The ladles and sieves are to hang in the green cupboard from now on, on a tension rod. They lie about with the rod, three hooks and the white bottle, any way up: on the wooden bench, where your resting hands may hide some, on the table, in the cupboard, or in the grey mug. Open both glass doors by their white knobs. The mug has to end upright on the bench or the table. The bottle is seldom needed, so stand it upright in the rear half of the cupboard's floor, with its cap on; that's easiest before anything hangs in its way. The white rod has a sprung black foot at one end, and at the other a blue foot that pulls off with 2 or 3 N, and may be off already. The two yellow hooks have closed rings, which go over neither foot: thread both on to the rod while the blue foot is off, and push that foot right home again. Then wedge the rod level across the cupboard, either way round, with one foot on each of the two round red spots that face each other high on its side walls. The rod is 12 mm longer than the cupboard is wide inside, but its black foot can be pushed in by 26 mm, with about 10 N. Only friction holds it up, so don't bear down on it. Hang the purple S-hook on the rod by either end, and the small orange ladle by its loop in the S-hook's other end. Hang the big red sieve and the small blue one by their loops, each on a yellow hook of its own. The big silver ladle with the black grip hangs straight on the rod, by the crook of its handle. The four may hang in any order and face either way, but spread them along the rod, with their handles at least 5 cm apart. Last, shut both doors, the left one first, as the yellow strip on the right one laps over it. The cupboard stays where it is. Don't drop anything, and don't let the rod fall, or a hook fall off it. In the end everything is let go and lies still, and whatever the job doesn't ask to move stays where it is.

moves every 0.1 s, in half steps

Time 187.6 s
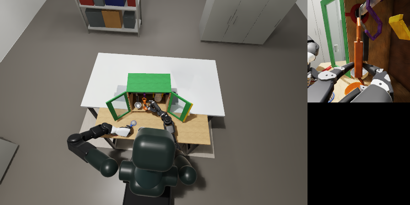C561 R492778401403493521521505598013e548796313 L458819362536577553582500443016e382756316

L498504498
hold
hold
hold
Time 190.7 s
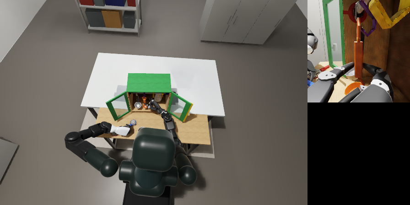C561 R491780406402489515515500599013e551790320 L458813361535578552583500444016e381750317

R501506508
R501508508
R501508506e507490511
R501508506e507490511
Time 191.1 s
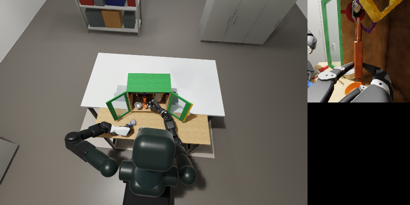C561 R491781408402488515515501599013e551789322 L458813361535578552583500444016e381750317

R503512506
R503510506
R500504502
hold
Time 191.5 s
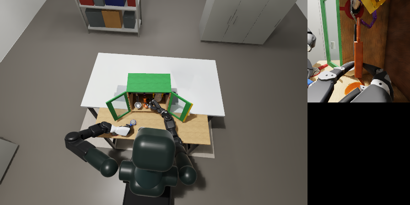C561 R492783409402489515515501599013e551788323 L458813361535578552583500444016e381750317

hold
hold
R500494498
R500490498
R500486498
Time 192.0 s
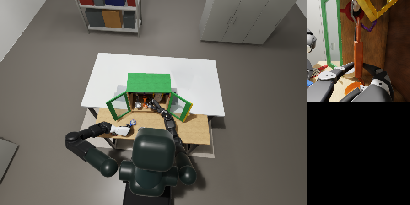C561 R492781409402489515515500599014e551788323 L458813361535578552583500444016e381750317

R500486500
R500490504
R503496508
R503498512
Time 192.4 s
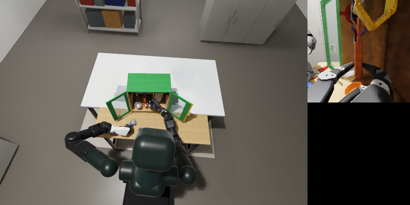C561 R491780409402489515515500599014e551788323 L458813361535578552583500444016e381750317

R501500514
R499498508
R498496502
hold
